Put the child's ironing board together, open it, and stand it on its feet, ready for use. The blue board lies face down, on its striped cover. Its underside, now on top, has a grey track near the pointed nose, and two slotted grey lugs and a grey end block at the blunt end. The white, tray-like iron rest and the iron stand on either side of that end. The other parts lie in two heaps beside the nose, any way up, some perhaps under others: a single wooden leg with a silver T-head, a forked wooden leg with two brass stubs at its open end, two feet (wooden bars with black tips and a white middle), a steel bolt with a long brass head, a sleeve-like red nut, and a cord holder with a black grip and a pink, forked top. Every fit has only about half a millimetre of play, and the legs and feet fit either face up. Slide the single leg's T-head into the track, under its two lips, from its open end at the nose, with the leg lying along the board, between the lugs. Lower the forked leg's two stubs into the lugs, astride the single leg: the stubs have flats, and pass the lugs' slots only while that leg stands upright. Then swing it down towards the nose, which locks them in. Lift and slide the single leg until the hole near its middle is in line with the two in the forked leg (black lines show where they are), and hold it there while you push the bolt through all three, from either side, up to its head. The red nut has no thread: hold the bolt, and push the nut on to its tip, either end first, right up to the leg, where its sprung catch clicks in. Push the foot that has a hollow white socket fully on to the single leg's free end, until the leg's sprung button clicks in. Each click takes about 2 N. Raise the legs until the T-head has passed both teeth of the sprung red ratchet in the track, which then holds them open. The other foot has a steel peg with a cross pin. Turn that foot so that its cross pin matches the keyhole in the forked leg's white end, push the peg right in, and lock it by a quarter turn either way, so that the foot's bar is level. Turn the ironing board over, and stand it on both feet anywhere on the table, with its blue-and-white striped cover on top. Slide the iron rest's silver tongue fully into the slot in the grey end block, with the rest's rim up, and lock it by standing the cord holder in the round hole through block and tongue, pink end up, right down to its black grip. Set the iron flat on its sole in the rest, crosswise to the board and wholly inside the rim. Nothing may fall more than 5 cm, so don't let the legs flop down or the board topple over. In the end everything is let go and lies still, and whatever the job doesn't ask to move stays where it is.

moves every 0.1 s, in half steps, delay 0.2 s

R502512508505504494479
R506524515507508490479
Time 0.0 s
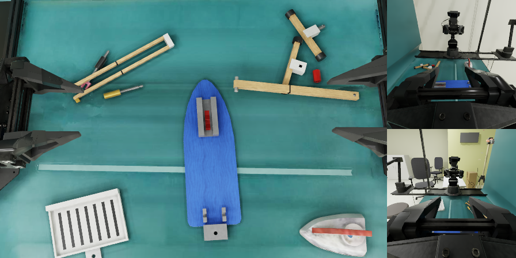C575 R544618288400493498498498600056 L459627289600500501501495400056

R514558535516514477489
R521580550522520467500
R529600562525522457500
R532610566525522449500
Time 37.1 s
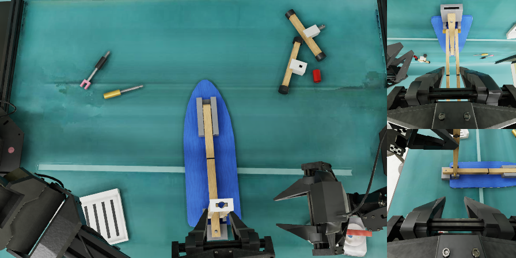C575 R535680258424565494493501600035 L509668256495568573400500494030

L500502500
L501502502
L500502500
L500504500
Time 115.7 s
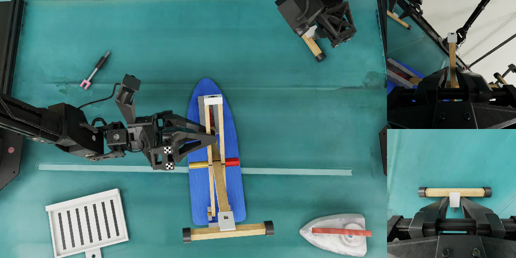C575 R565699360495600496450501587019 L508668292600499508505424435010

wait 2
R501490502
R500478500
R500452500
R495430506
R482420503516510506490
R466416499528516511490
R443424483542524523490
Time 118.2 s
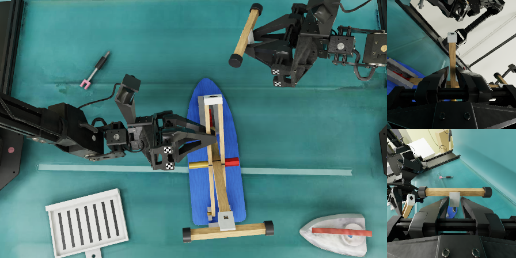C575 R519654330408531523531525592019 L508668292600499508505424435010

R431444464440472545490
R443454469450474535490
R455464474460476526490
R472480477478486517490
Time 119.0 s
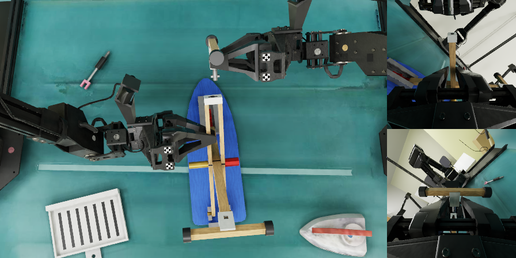C575 R505646317400501491495576565019 L508668292600499508505424435010

R499508488
R498502494
R497500497
hold
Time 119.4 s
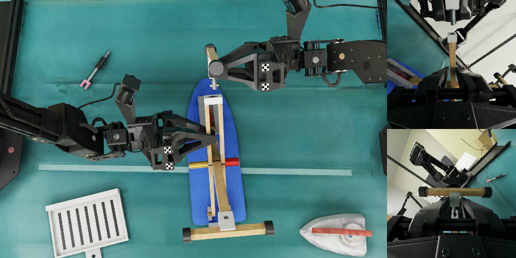C575 R504648314400500491494576565019 L508668292600499508505424435010

hold
hold
hold
R498498501
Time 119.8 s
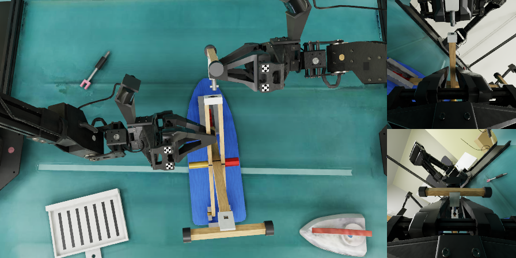C575 R504648314400500491494576565019 L508668292600499508505424435010

R496496501
R497496503
hold
R498496501
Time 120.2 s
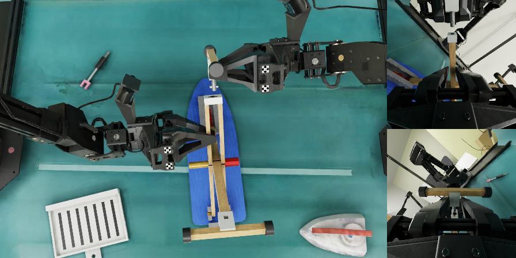C575 R504648314400500491494576565019 L508668292600500508505424435010

R498498501
R498496501
R498496501
hold
R498498499502498501490
R497502497
R497502497
R498504494
R498504494
R499504496502498499490
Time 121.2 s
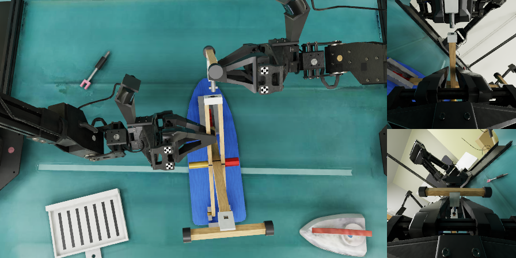C575 R504649314401500490493575566019 L508668292600500508505424435010

R501506496
R500506494
R501506496
R500504494
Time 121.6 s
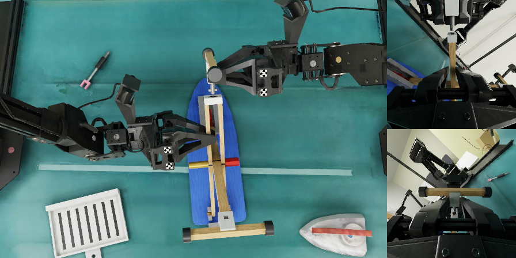C575 R504649313401500489493575566019 L508668292600500508505424435010

R502506493
R503506495
R503508495
R505510494
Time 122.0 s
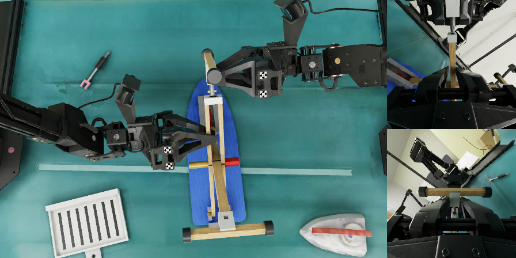C575 R503649312401499489492574567019 L508668292600500508505424435010

R504510493
R505510494
R505510494
R506508498
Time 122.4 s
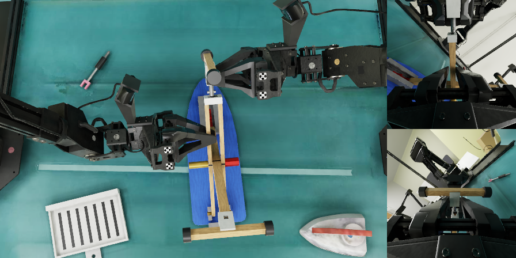C575 R503649312401499489492574567019 L508668292600500508505424435010

R505510496
R505510496
R506508498
R503506497
R503504497
R503504497
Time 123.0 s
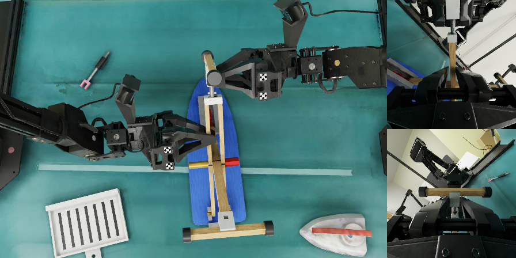C575 R503650312401499489492574566019 L508668292600500508505424435010

hold
hold
hold
hold
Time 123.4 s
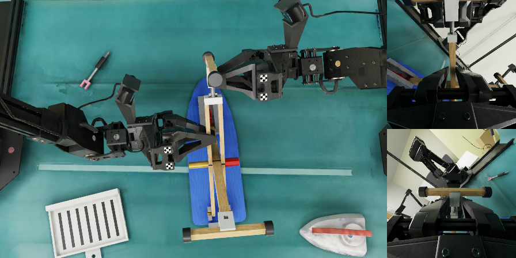C575 R504650311401500489493574566019 L508668292600500508505424435010

R502500501
R502500501
R503502503499500498490
R501502502
R498502501
R498498501
R499500498
R499498498
R501498498
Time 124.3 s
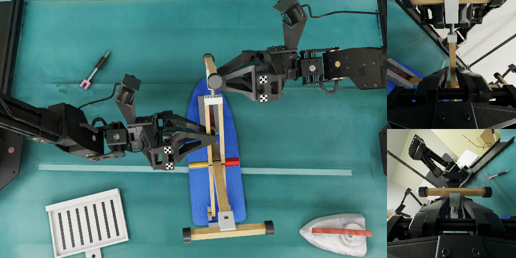C575 R504651311401501488493574566019 L508668292600500508505424435010

R502496499
R504496499
R504498501
R504498501
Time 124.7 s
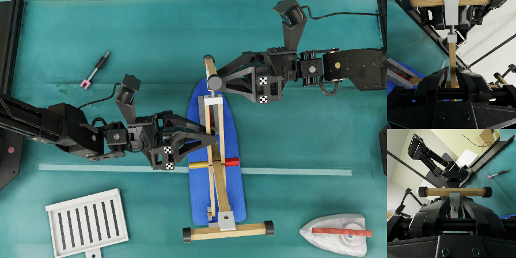C575 R504651310401501489493575566019 L508668292600500508505424435010

R502500499
hold
R499502498
hold
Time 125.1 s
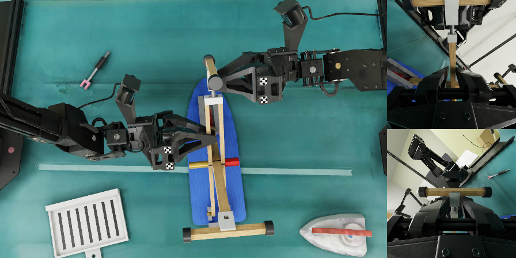C575 R504651310401501489493575566019 L508668292600499508505424435010

R498504494
R500504494
R500506492
R502506491
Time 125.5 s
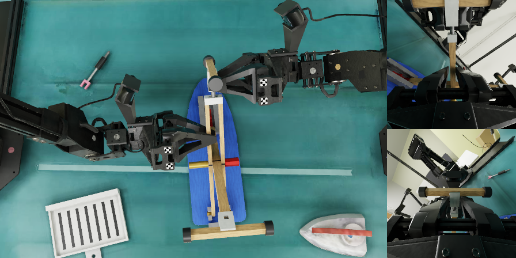C575 R504652310401501489493575566019 L508668292600499508505424435010

R501510489
R503510489
R501508489
R502508491
